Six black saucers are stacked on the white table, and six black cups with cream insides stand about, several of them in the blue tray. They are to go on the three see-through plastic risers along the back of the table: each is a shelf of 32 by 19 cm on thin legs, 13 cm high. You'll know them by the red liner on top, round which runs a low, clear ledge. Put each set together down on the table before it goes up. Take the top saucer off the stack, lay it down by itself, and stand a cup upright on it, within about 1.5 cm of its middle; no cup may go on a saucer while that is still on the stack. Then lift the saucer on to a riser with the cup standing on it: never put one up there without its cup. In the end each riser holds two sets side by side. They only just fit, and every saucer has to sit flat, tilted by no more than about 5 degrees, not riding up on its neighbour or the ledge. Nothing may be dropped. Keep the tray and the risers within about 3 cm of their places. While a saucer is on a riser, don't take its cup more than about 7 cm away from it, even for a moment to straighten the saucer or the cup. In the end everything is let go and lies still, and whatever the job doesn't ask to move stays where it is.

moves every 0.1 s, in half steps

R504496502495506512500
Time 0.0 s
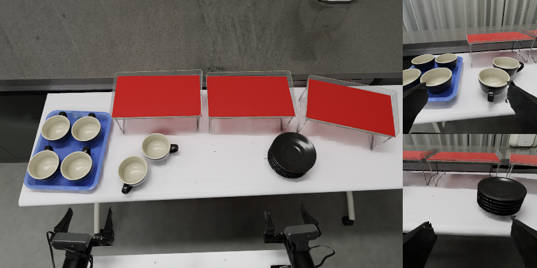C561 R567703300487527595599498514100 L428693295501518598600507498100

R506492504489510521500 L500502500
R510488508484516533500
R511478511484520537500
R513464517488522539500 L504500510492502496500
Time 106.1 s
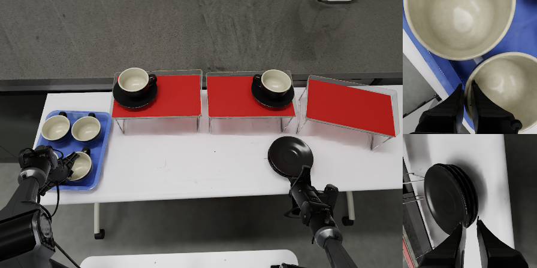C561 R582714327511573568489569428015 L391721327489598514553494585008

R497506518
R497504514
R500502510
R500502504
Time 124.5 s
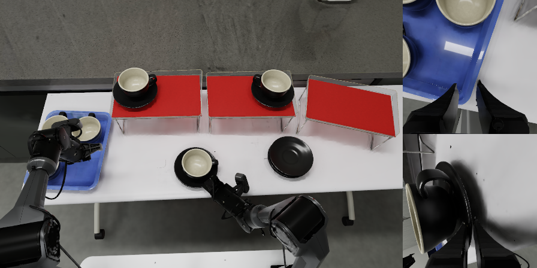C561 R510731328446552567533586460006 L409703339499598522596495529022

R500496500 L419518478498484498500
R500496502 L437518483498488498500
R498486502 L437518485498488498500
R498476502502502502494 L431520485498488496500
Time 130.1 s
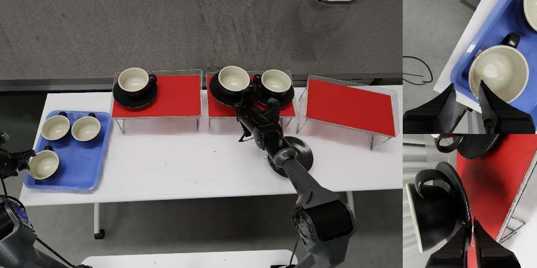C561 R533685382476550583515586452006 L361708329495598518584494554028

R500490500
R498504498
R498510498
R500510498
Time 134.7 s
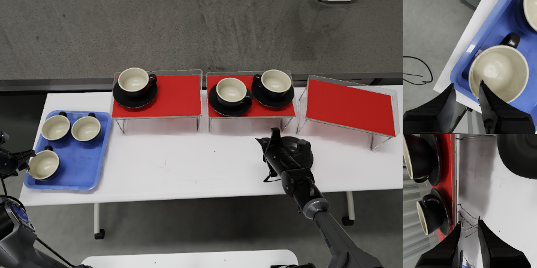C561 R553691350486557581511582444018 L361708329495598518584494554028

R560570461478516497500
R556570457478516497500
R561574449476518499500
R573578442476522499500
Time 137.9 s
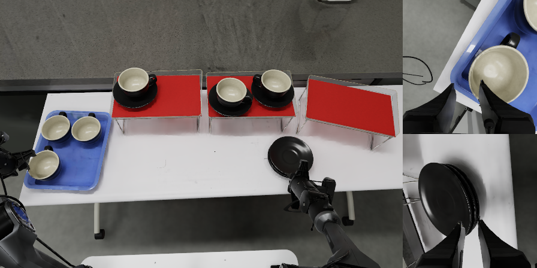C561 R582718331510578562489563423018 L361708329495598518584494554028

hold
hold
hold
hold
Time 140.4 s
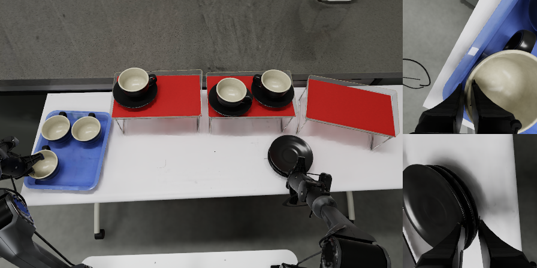C561 R583725335509582556488557418018 L360721332495598519584494553008

R500496502
hold
hold
hold
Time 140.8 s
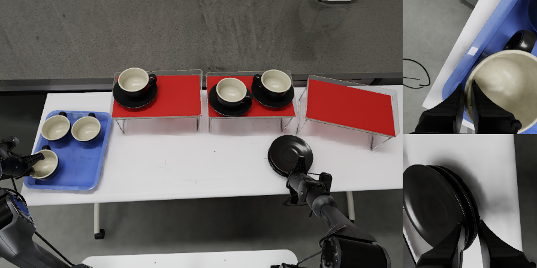C561 R583724335510582556488557418018 L360721332495598519584494554008

hold
R500476500504500500500
R500454500
R505436524510500498492
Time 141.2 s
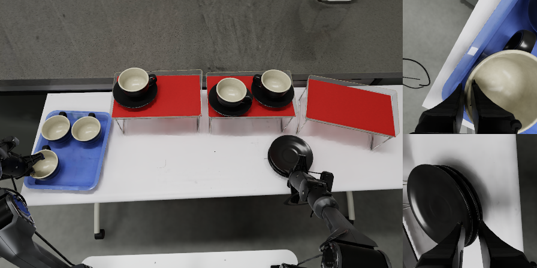C561 R583721336510582557489558419016 L360721332495598519584494554008

R510430549512502499492
R515448571514502499495
R516468581512502499500
R513490567508500498500
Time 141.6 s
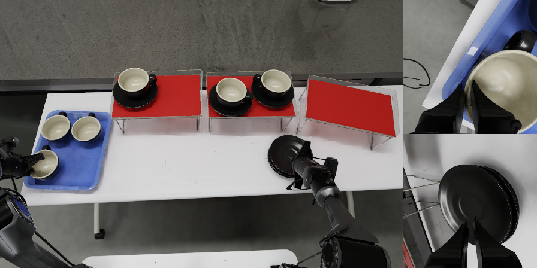C561 R585713346511578562488562423008 L360721332495598519584494554008

R515494569510502498500
R516490579512500499500
R516486575514502499500
R516486579516500497500
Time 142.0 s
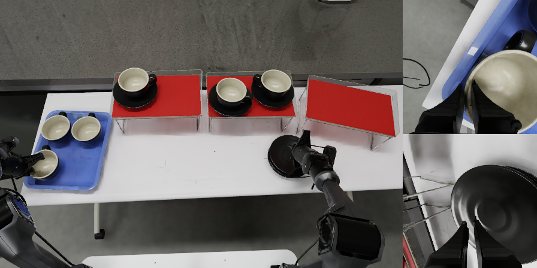C561 R587715358511577563488564424008 L360721332495598519584494554008

R518488583518502497500
R515486569516500497500
R513484561514500497492
R511482555514500497492
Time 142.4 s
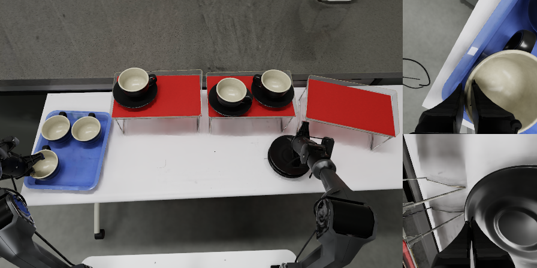C561 R589717368512575565489566426000 L360721332495598519584494554008

R511484557514500499500
R511484555514500499500
R512482551514500497500
R512480549514502497500
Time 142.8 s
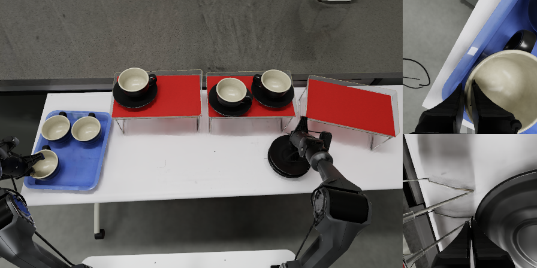C561 R590720375512574566489567426000 L360721332495598519584494554008

R508474536514502499500
R505468524514500499500
R503472516514500499500
R503480516514500499500
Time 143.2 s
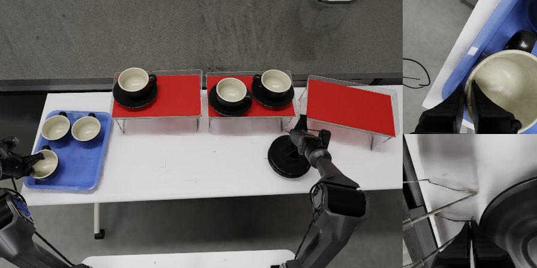C561 R591721377512574566489567427000 L360721332495598519584494554008

R505486516514500499500
R505490514512500499500
R504490508512500499500
R504490502510500498500
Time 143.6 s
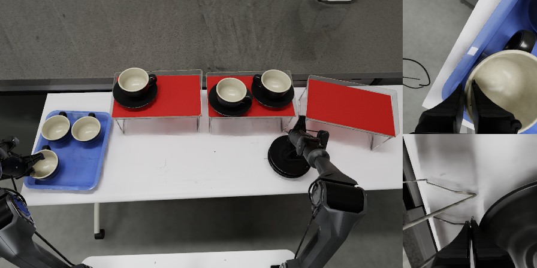C561 R591724379511573568489569428000 L360721332495598519584494554008

R502488494506502498500
R501488488
R501488482500502500500
R499488480498500500500
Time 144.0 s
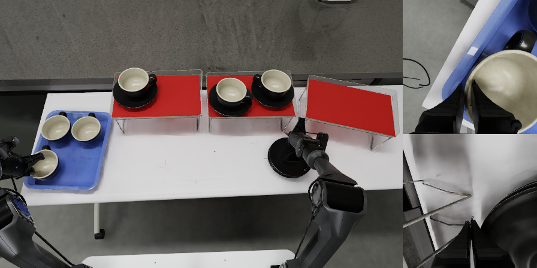C561 R591726377512574567488568427000 L360721332495598519584494554008

R499484480498500500500
R497486474496500500500
R497484478
R499484484
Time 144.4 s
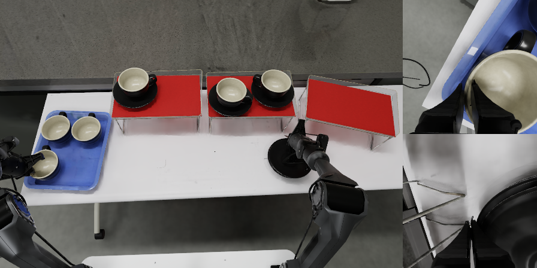C561 R591726375511575565488566426000 L360721332495598519584494554008

R498480490
R498480492
R500456494
R500432494500500500500
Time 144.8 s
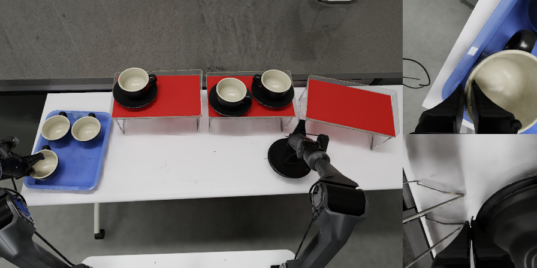C561 R591725374511577563487564424000 L360721332495598519584494554008

R495416474500498500514
R490406459502498498506
R487422439
R484450423502500500500
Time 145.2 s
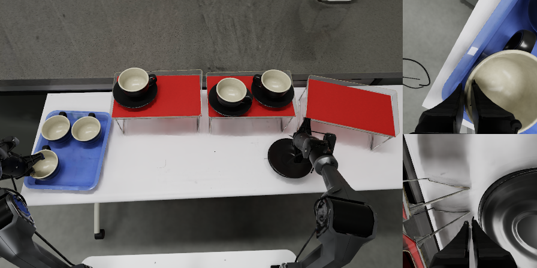C561 R589713366511577563488564424002 L360721332495598519584494554008

R480470415500498500506
R483480439500498500506
R483484439502498500507
R481486433504498500505
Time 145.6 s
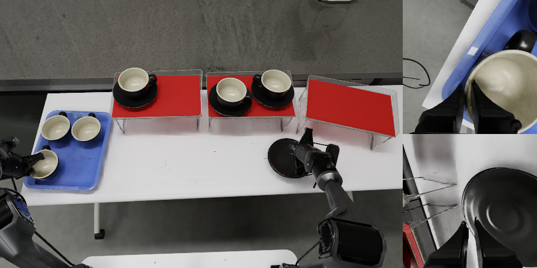C561 R587711354511578561488562423009 L360721332495598519584494554008

R480488421
R483490443
R485492445510498498500
R485494437514498499500
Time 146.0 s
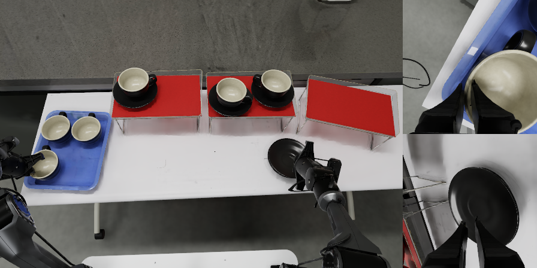C561 R585709342511577562488563424011 L360721332495598519584494554008

R483496429516498499500
R486498449514498499500
R488510461512500499506
R491518470510500498506
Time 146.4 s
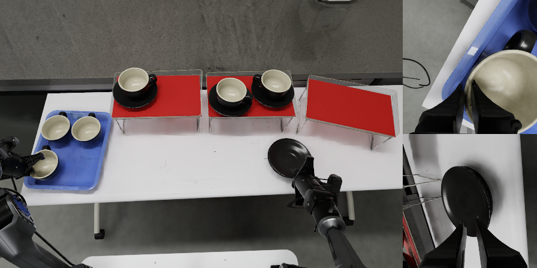C561 R583710331512574567488568427015 L360721332495598519584494554008

R491524472508500498500
R493522478508498498500
R493516488506498498500
R496514502504498500505
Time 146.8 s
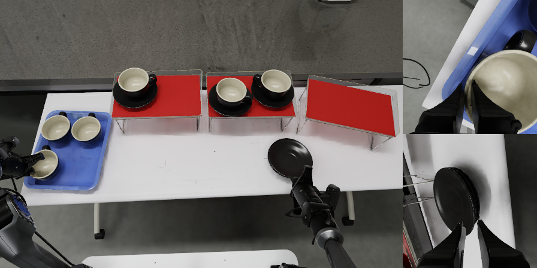C561 R583713326513572568489569429017 L360721332495598519584494554008

R497514512500498500505
R499518516
R499522518496498502500
R499520520
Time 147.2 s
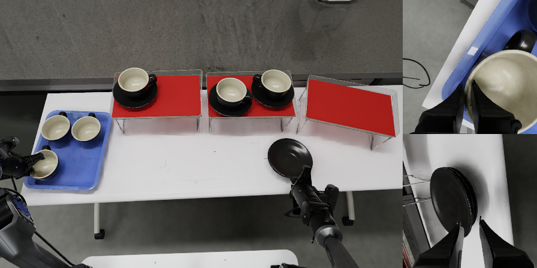C561 R583715327512573567489568427021 L360721332495598519584494554008

R499520520498498500500
R499512520
R497506518
R497502516
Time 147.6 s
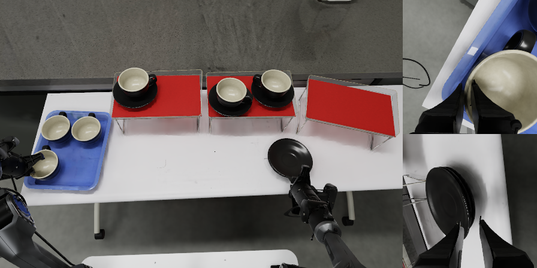C561 R583717327512574566489567426021 L360721332495598519584494554008

R497500514
R499500514
R499502514
R499502512
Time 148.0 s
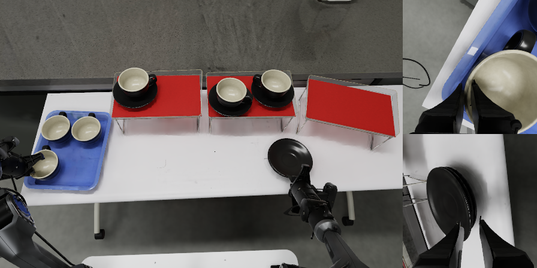C561 R583717328512574566488567427021 L360721332495598519584494554008

R498500508
hold
hold
hold
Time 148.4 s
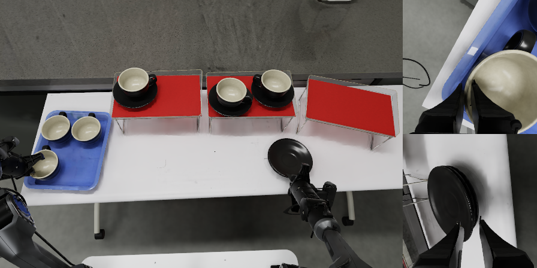C561 R582717329512574567489568427021 L360721332495598519584494554008

hold
R500508506496500502500
R497516514492498502500
R499520516492498502500
R499520512492498502500
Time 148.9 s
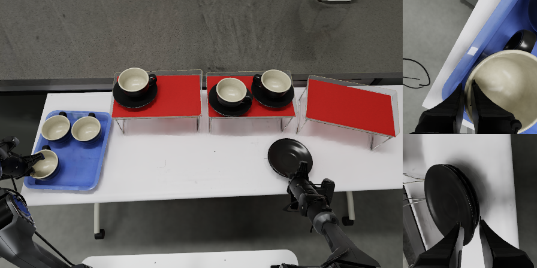C561 R582719332511576564489565425021 L360721332495598519584494554008

R500518508492500502500
R500514508494500502500
R502514508494500502500
R502514508494500502500
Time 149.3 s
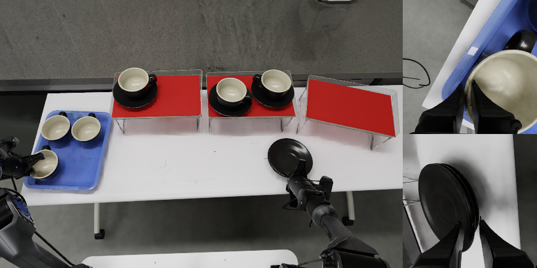C561 R582722334510578562489563423021 L360721332495598519584494554008

R500510504
R500504500
hold
hold
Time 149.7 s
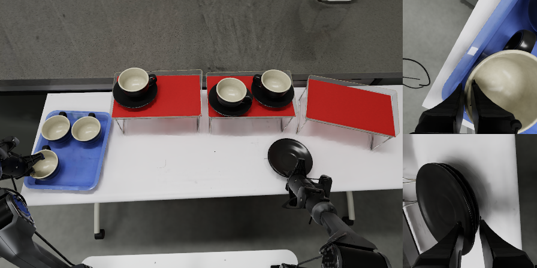C561 R582723334510578561489562422021 L360721332495598519584494554008

R500500496500502500479
R500500496498502500479
R500500496500502500492
R498502494498502502492
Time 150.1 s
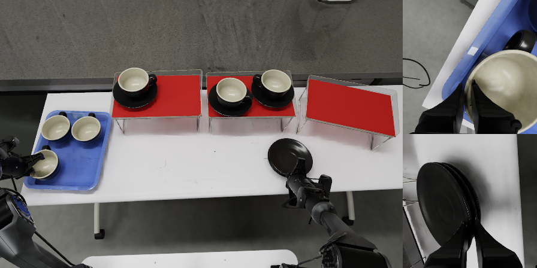C561 R582723335510578562489562423008 L360721332495598519584494554008

R498502494498500500492
R500502494
R500502494
R500488494504500500492
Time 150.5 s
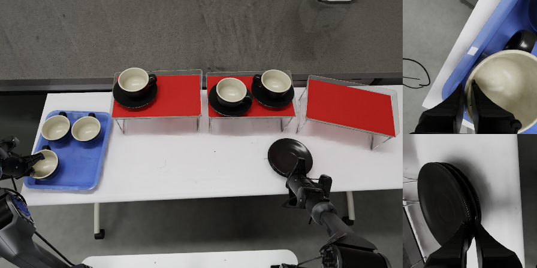C561 R582722335510578562489563423008 L360721332495598519584494554008

R500474494510500498493
R500460494516500497493
R500452494520500497494
R500448500522500497494
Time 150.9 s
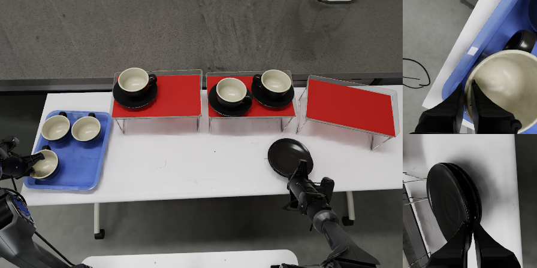C561 R582718332511575566490567426006 L360721332495598519584494554008

R502444508526500497494
R503456514522500497495
R503466516518500497495
R503472520516500497495
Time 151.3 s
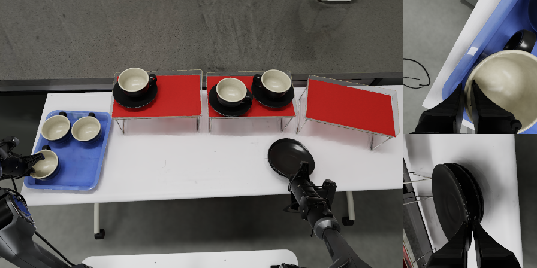C561 R582716331511572568489569428006 L360721332495598519584494554008

R503472522516500497495
R503470522516500497495
R503470522516500497495
R503474520514500497495
